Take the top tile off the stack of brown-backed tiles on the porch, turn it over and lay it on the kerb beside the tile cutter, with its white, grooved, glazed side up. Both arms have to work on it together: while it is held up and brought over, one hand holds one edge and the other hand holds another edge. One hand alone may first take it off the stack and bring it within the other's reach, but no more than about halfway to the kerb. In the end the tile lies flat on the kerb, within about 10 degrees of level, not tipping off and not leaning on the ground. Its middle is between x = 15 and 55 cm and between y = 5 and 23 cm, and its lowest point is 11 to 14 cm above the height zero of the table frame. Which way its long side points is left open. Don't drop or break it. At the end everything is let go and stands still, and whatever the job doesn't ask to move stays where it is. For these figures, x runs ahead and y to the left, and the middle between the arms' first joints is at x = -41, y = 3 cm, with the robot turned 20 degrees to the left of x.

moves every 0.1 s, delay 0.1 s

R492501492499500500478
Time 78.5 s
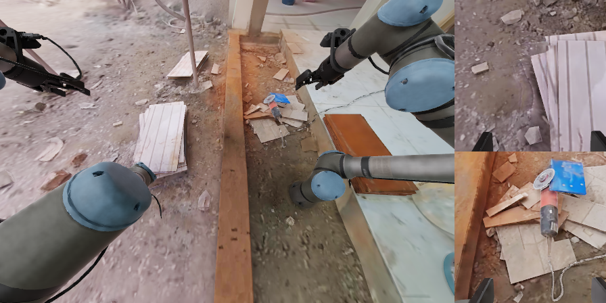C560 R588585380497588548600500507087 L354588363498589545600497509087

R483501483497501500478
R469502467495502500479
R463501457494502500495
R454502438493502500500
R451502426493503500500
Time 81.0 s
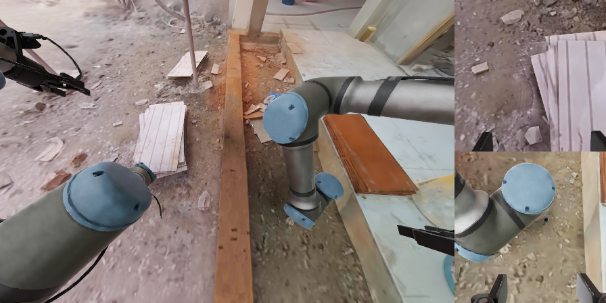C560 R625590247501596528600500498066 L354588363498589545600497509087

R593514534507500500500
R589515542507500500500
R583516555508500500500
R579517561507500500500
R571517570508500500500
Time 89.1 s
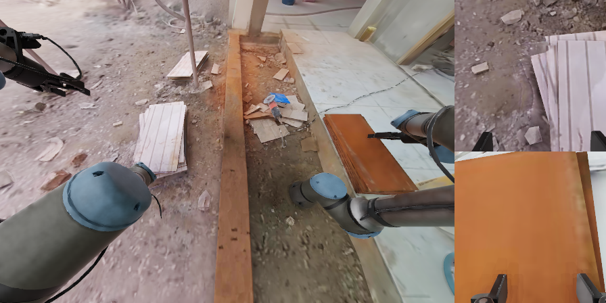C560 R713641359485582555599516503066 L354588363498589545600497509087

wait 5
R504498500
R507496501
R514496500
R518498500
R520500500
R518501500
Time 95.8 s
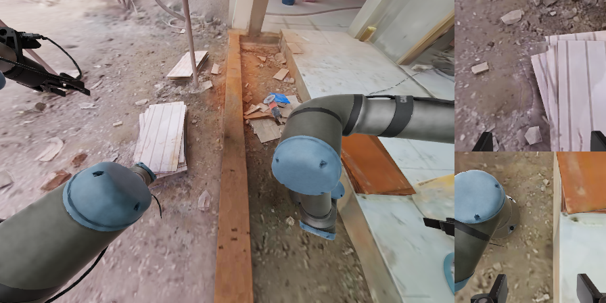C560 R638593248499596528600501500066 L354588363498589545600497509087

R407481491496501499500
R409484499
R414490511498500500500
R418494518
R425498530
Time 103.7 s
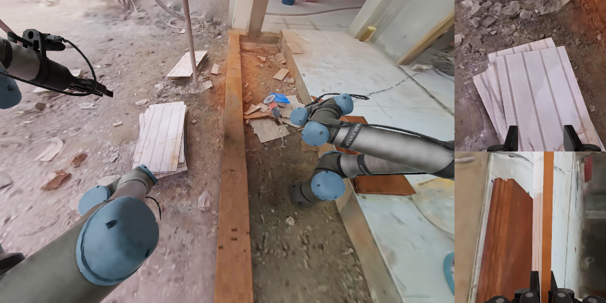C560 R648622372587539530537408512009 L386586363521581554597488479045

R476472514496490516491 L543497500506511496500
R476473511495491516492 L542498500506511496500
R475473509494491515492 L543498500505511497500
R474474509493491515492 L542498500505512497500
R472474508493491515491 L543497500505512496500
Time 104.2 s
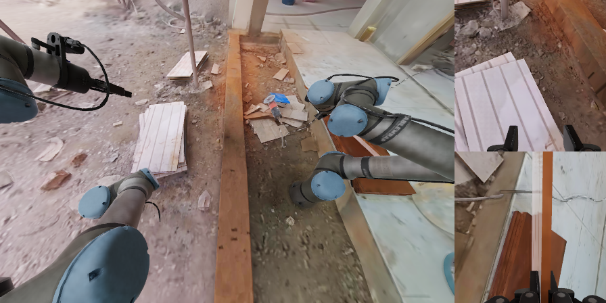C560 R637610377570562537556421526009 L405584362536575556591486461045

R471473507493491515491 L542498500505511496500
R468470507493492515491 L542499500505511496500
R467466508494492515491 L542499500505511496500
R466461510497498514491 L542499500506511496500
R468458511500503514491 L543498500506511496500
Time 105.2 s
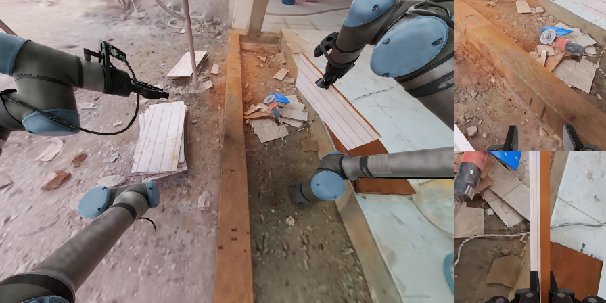C560 R614582384544583535583447520009 L444583363563559550569486430045

R495480503508516505491 L543499500505512496500
R497483501508516504491 L542500500505512496500
R498484500508517505491 L542500500505511496500
R499486499508517504491 L542501500505511497500
R499487498508517505492 L543501499505511497500
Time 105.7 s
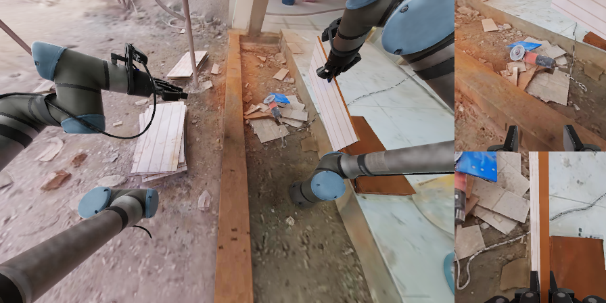C560 R613575384547582533588453491009 L463582363575551543555489417045

R499489497507517504492 L543500499505511497500
R499489497507516505492 L542499500505511496500
R500490496507517504491 L542499500505511496500
R501490496508517504491 L542500500505511496500
R501491496508517504491 L542500500505511496500
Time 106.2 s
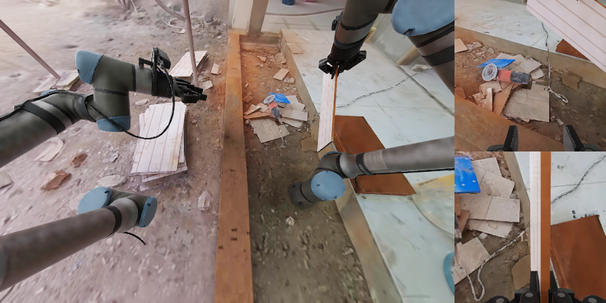C560 R613571382550582528584461463009 L483582362584543532539493408045

R500492496508516505491 L542500500505511496500
R501492495507516504491 L542501500505510497500
R501493495507517504491 L543501500505510497500
R501493494507517504491 L542502501505510497500
R501493495508517504491 L542502501504510497500
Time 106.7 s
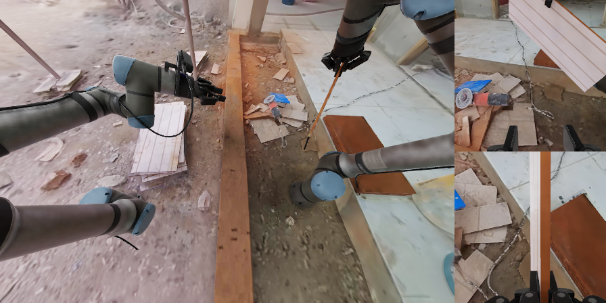C560 R613568379552582524573472438009 L502583363591536521523499403045

R502493494508517503491 L542502500504509497500
R502493495508517503491 L542502500504508497500
R502494494507517504491 L542504501503507497500
R502494494507517504491 L541505502503505498500
R502494494507517503491 L539505502501503499500
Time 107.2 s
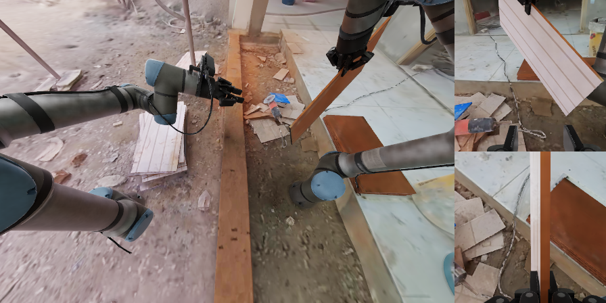C560 R614566376554582518554483418009 L521584363594531511511504401045

R502494494508517503492 L536505501
R502494494508517503492 L532505501
R502494494508517503492 L529505502
R502494494507518502492 L525505502
R502495494507518502492 L523505502
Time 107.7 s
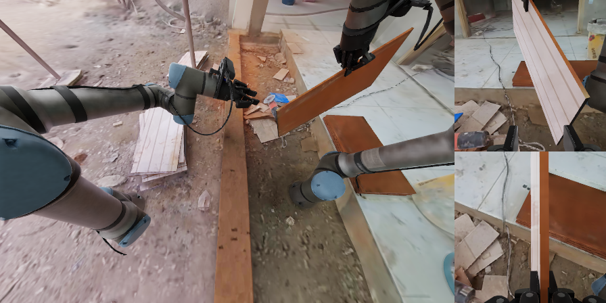C560 R615564373555583513530495405009 L535586364594531511510504401045

R502495494507515502492 L518505501
R502495495506513502492 L516504501
R502496497505509501492 L511503501
R501497498503507501492 L509503501
R501498499502503501492 L504502501
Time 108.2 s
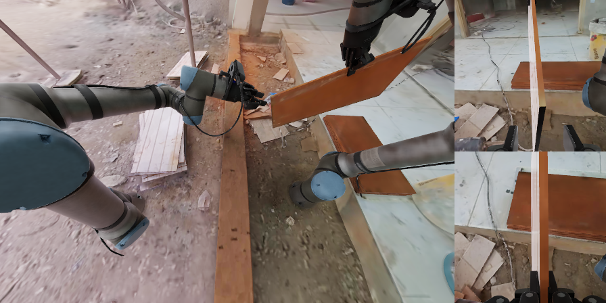C560 R616562371555583509511504401009 L541588365594531511510504401045

L503501500
hold
hold
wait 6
L504504501500500499484
L509509502501500497484
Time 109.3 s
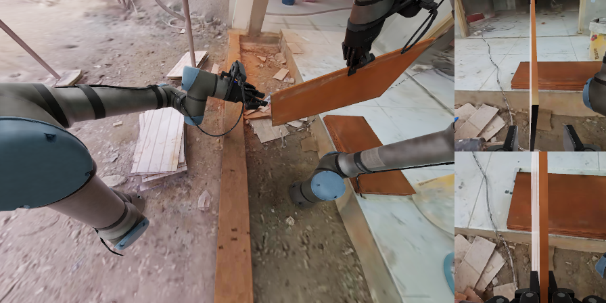C560 R616562371555583509510504401009 L542588365595531511510504401044

L518516504501501495486
L524520505501501494500
L530521506500501496500
L531519505500501497500
L528514504
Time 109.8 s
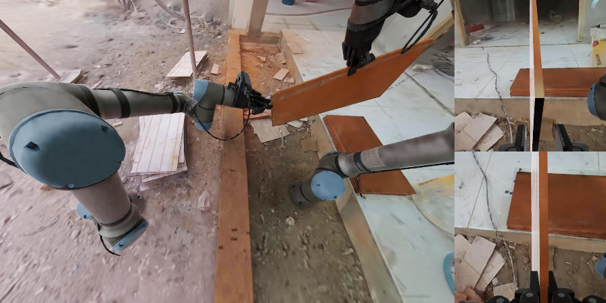C560 R616562371555583509510504401009 L554596367597524510509505401030

L524511503
L518507502
L514505502
L507502501
L503501501
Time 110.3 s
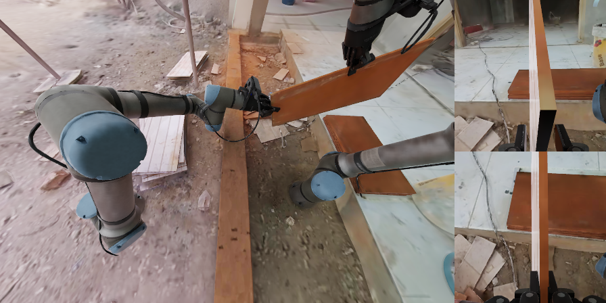C560 R616562371555583509510504401009 L562600368597523510509505400030

L500501500500500500470
L500501500500500500470
L500500500500500500471
L500500500500500501487
L500500500500500501492
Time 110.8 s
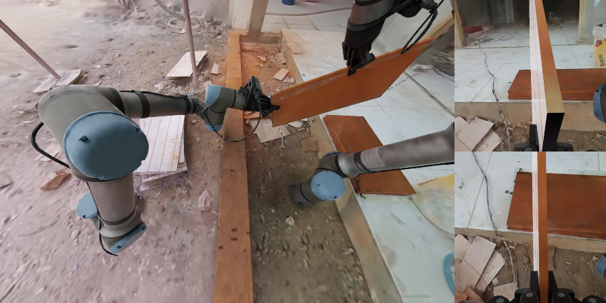C560 R616562371555583509510505401009 L562600368597523510509505400008

L500500500500500500492
L500499500500500500492
hold
hold
hold
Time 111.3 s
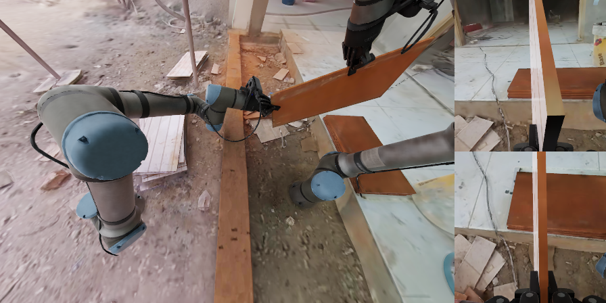C560 R616562371555583509510505401009 L562600368597524509508505400008

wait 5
R495502501501502500492 L494500504501501500492
R490504501502503501492 L488501509502502501492
R481508503504505502492 L477503517504505502492
R475510503505506503492 L472504522505506503492
R466514505507509503491 L462506531507508503492
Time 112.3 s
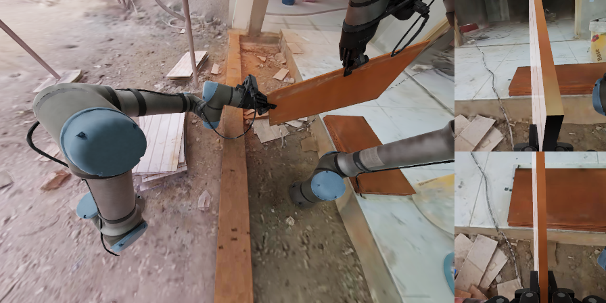C560 R610564372553584510504509400009 L555601373596526505503509400008

R461516505508510503491 L457506536508510503492
R455519506509511503491 L453507540509511503492
R455519506509511503492 L455506540510512503492
R453520506509512503491 L456507541510511503492
R452520507510512502491 L457508542511512502492
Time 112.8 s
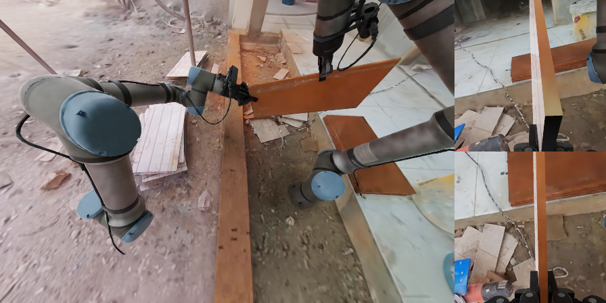C560 R591571375551585513486523404009 L536605390595531492485522404008

R450522507511512500492 L458510543511512500492
R449522507512512499492 L459510544512513499492
R447524507512513498491 L461513544513513497492
R445525508513513497491 L463514544514512497492
R445526509514512495491 L465516544515512495492
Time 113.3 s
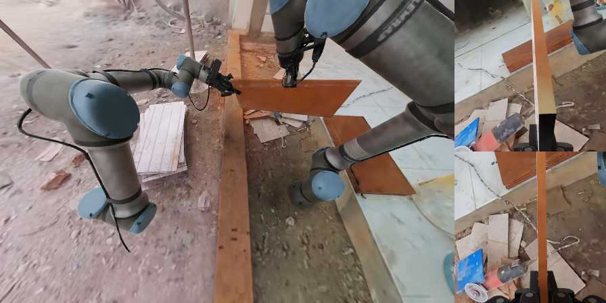C560 R568582378556581517468540414009 L517610410592532480467540415008

R445526509515511495491 L467515543515512495492
R447527508515511494491 L470515541516512493492
R448528508516511494491 L473514540516511493492
R449530508516511493491 L475515537516511492492
R450531509516511493491 L476514536515511492492
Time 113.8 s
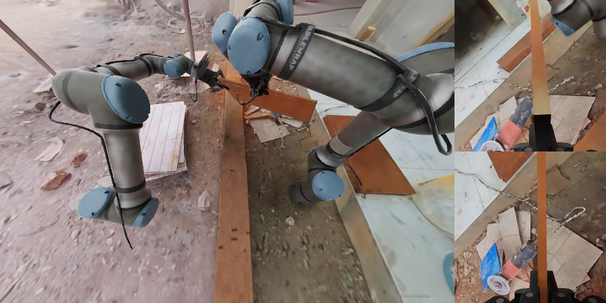C560 R544594382567570525459563434009 L503617429591530470458563434008

R452534509516510492491 L477515533516510492492
R454536510516509492491 L479515532516509492492
R456540511517507491491 L479517530517508492492
R458542513517507491491 L478517529517507492492
R463546514518504492491 L477519526517504492492
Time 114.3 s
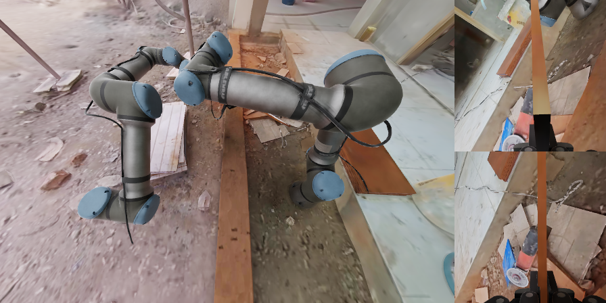C560 R524611386579553531461582459009 L493624443590527465460582460008

R467548516517502492491 L476520524517502492492
R473551518518498493491 L475522520517499493492
R477553520518496494491 L474522519518497494492
R484551519516494495491 L475521514516495496492
R487547518515494496491 L477517512515494496492
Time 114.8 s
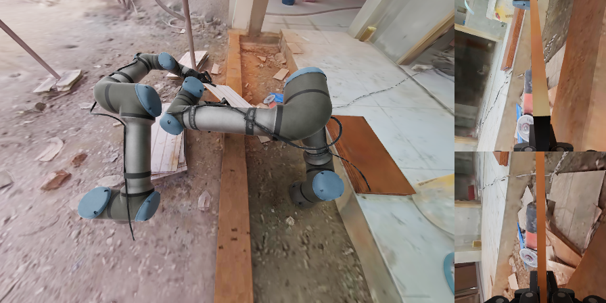C560 R512633394583535544470594483009 L481635453593526474469594484008

R491541515512494497491 L480515507512494497492
R493537514511494498491 L482513505511494498492
R495531512509494498491 L485510503509495499492
R496526511508495498491 L487508502508495499492
R497519508506496499491 L491506501506497499492
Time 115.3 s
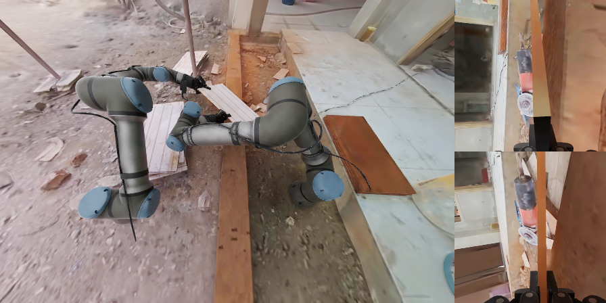C560 R509649400580523556474597497009 L473641455595526486473596497008

R498515506504497500491 L493505500504497500492
R499509503502498500491 L497502500
R500505501
R500502500
hold
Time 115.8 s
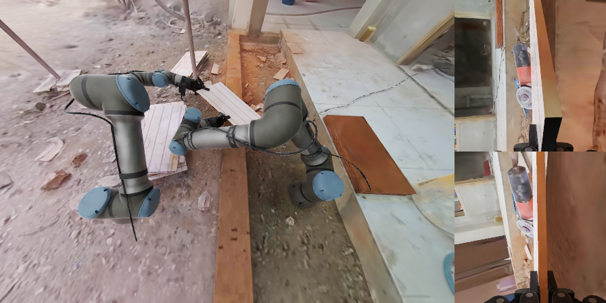C560 R508652402578521559474597500009 L471643456596527490473596500008

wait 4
R500502500500500500520
R500502500500500500520
R500502500500500500520
R500501500500500499510
hold
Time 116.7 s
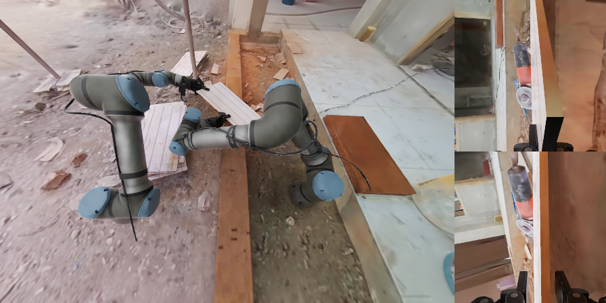C560 R508652402578521559474597500028 L471643456596527490473596500008

hold
hold
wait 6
R496499497
R492498494
R486497489
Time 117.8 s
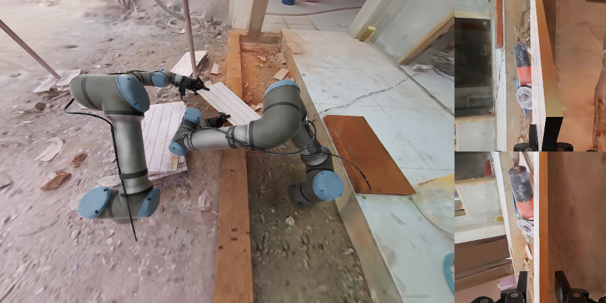C560 R507652401578521559475597500028 L471643456596527490473596500008

R483496487
R482493486 L499503500500500501532
R483491486 L499507500501500502532
R488483489 L498513500501501504532
R493475492 L498517500501501505520
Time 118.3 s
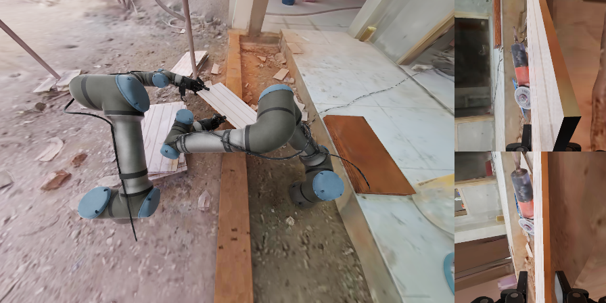C560 R500649395578521559475597500028 L471644456595529490471596501032

R500465497 L498520501501501506508
R504460498 L498522500501500506500
R505461500 L498522500501500506500
R505464500 L498522499501500506500
R503473500 L498522500501501506500
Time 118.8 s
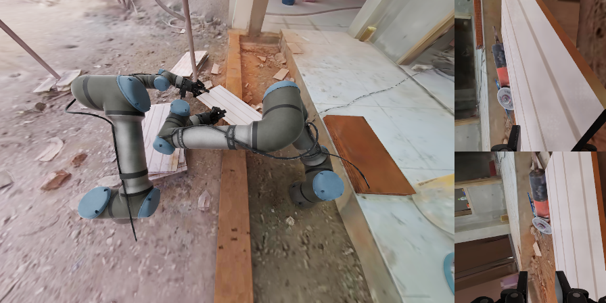C560 R501633394578520559475597500028 L470652456592538490462592504040

R503480500 L498522500501501507500
R501490501 L499520500500501506500
R501494501 L499516500500500505500
R500498501 L499514499
L499511500500500502500
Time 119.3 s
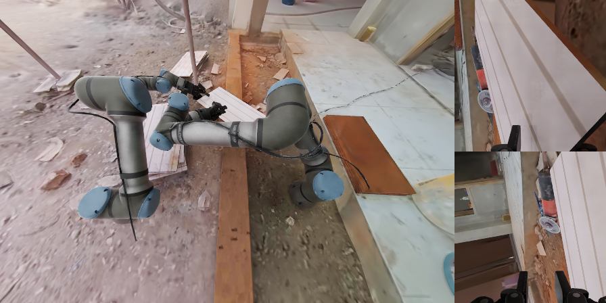C560 R502628394578520559475597500028 L469658456588546490455589505040

L496508500
L492505501
L485500501
L480497503
L475491503
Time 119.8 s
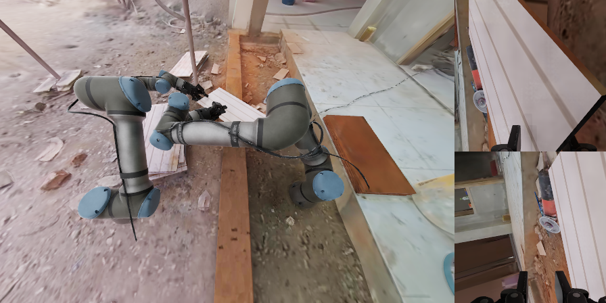C560 R502628394578521559475597500028 L465659456588546490454589505040

L472486504
L474475503
L478468502
L485463502
L488463502
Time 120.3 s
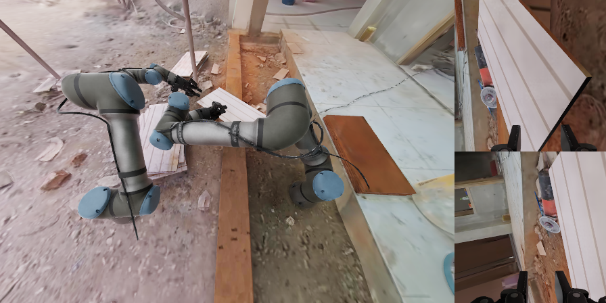C560 R502628394578521559475597500028 L454647458588546490454589505040

L494471501
L496479500
L498491500
L498497501
L499502500
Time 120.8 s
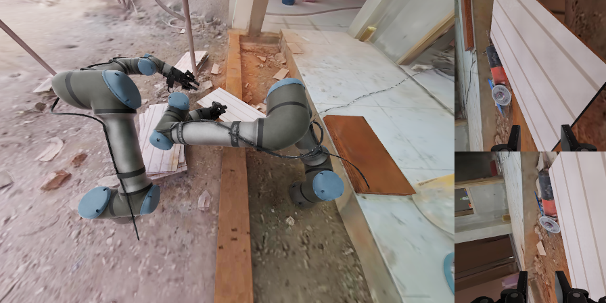C560 R502628394578521559475597500028 L453638458588546490454589505040

L499502500
L499502500
L499502500
hold
hold
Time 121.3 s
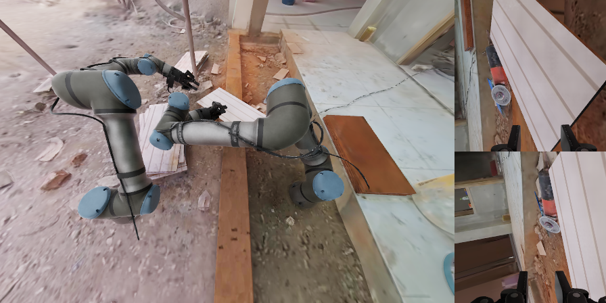C560 R502628394578521559475597500028 L453638458588546490454589505040

hold
hold
hold
hold
hold
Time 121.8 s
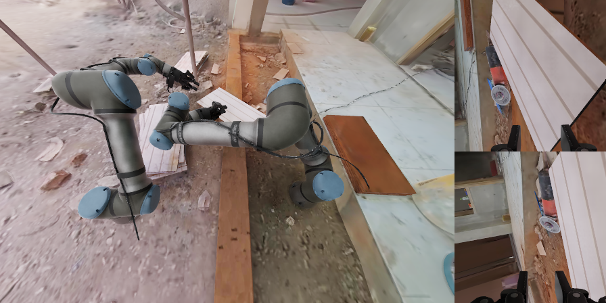C560 R502628394578521559475597500028 L453639458588546490454589505040

hold
hold
hold
hold
hold
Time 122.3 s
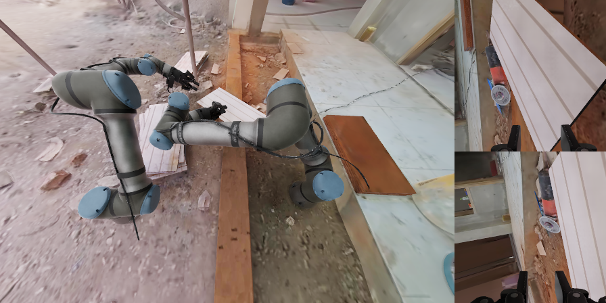C560 R502628394578521559475597500028 L453639458588546490454589505040

done
